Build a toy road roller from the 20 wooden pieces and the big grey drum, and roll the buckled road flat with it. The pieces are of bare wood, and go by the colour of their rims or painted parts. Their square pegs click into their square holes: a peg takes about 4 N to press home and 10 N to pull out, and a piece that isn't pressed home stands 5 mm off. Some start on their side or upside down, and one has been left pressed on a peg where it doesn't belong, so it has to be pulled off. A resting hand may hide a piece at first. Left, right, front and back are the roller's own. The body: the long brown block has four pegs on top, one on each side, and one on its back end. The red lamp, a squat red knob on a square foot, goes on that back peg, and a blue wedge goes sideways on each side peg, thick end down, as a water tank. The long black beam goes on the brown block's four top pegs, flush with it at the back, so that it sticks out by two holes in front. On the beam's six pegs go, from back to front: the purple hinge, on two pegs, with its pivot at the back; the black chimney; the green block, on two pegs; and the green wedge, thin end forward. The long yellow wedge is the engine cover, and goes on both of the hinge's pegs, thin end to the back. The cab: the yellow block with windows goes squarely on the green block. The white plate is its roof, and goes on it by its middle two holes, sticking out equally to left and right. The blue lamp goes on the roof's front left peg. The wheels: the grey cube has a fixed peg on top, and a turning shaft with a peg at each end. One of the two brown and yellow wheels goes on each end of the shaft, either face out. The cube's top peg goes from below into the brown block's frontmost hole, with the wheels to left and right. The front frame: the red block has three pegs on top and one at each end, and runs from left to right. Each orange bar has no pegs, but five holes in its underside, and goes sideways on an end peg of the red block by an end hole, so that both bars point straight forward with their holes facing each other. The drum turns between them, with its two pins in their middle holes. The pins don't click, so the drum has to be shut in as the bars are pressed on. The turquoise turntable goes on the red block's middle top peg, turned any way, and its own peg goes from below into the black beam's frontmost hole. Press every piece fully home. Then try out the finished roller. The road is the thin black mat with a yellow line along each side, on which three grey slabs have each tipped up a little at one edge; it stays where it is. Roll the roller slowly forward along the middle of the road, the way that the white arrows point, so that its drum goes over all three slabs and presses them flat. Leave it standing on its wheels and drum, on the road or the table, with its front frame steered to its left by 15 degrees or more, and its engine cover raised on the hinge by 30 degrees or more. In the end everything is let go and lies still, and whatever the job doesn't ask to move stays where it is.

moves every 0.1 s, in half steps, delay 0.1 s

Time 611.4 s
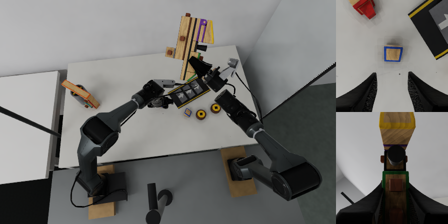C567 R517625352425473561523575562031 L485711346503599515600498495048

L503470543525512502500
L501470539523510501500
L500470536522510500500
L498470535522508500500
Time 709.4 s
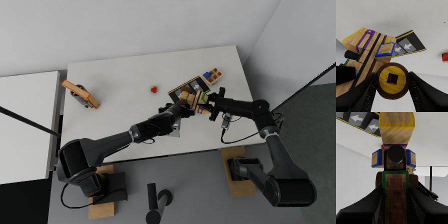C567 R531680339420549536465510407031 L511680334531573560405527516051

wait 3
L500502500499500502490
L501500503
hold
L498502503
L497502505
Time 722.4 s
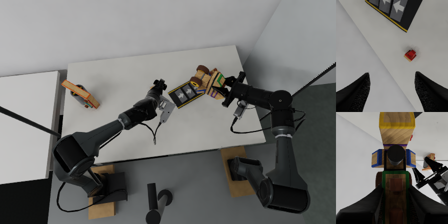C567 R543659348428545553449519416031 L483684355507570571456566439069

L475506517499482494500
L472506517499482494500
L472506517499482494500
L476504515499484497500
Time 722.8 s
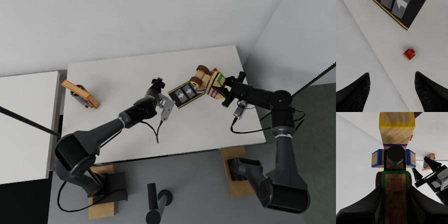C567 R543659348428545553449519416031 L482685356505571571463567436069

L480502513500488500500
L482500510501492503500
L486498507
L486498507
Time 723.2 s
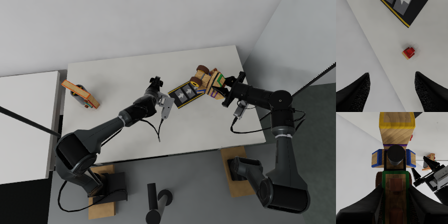C567 R543659348428545553449519416031 L480685358503571570468567434069

L486500507
L488500504
L493500503
L496500502
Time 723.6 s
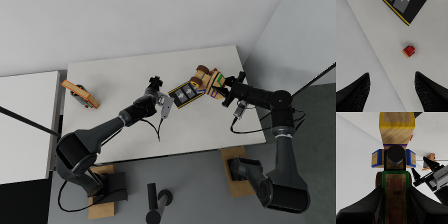C567 R543659348428545553449519416031 L480685358502571571468567433069

hold
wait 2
L486504510500488493495
L475508520498474484495
L464512526497462479500
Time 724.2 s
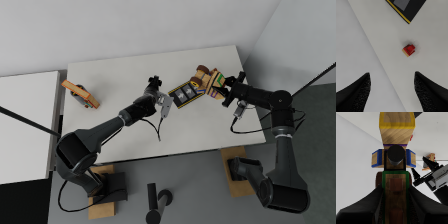C567 R543659348428545553449519416031 L478686359500571571471568432066

L461514527498458477500
L462514525498458477500
L463514523498458477500
L467512521501458477495
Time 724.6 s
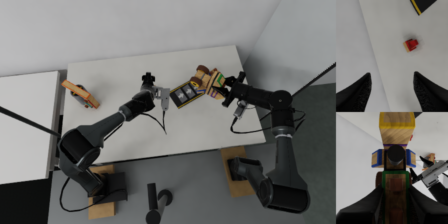C567 R543659348428545553449519416031 L472688364492572569496569428065

L470512521501458477495
L472512517502458475500
L475512517502458475500
L480512513505458474500
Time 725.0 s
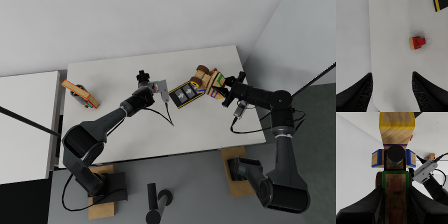C567 R543659348428545553449519416031 L468691367486573567522568430061

L481512511505458474500
L485512509505458474494
L489510509507460476494
L496510507507460476500
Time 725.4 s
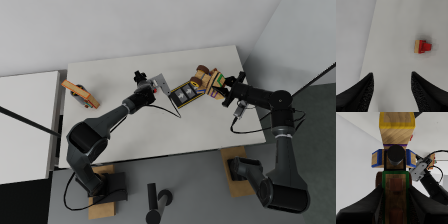C567 R543659348428545553449519416031 L466694369481574564550564442055

L502512504508460474500
L507512500508460474500
L511510498509460475500
L517510497509462475500
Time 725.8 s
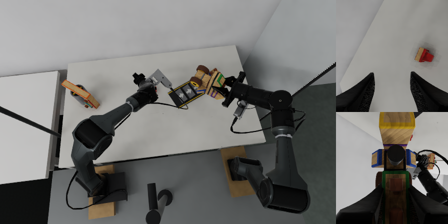C567 R543659348428545553449519416031 L466697371477575563569558456055

L518508495511462476500
L518508495512462474500
L516508494514462476500
L516506494514462476500
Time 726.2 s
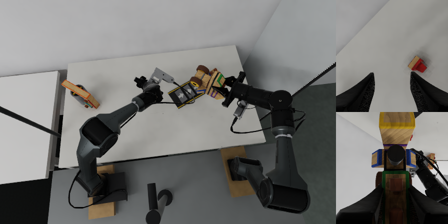C567 R543659348428545553449519416031 L469700371475575561585548476055

L515506495513462477500
L513504494514462478500
L513504494514462478500
L513504492514462478500
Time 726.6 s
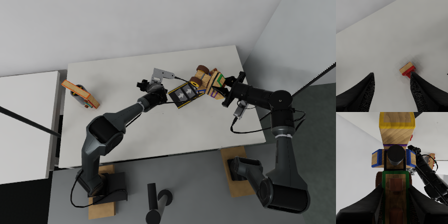C567 R543659348428545553449519416031 L473704371473575560594533501055

L512502493516462479500
L512502493516462479500
L512502493519462479500
L504496493513474487500
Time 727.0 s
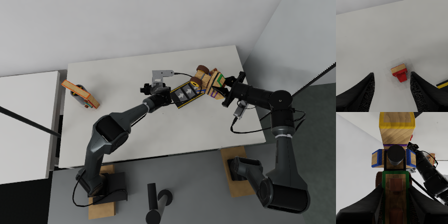C567 R543659348428545553449519416031 L476708371470574560595519524055

L504492493512476489500
L503492492513476492500
L503492492513476492500
L503494492513476492500
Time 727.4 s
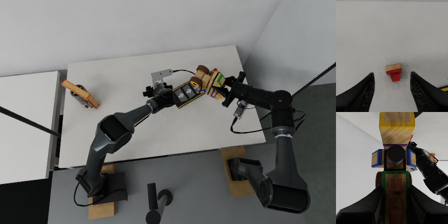C567 R543659348428545553449519416031 L478710370469574560592508538055

L503492492514474490500
L503490492514476490500
L497486493509484497500
L493482493506492502500
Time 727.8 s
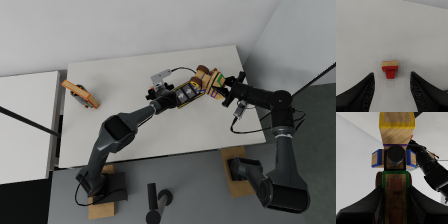C567 R543659348428545553449519416031 L480711370468573560587498549055

L490480493504496508500
L490480493504498508500
L490480493503498507500
L490480493502500508500
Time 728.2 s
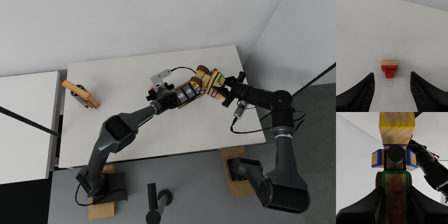C567 R543659348428545553449519416031 L480711370467573560586497551055

L492482494503500507500
L494484498
L497488498
L497494498
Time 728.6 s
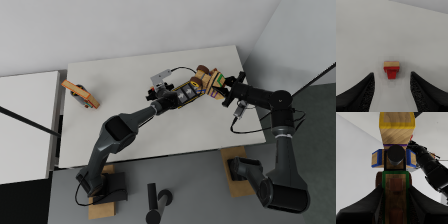C567 R543659348428545553449519416031 L479709370465571561586499551055

hold
hold
hold
hold
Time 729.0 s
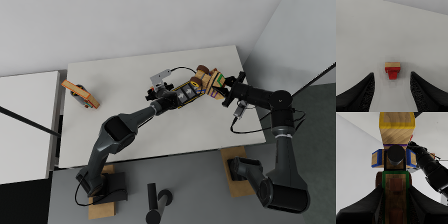C567 R543659348428545553449519416031 L479709370465571561586499550055

L494518513
L487532523
L485540526
L485546526
L486544522
L488540518
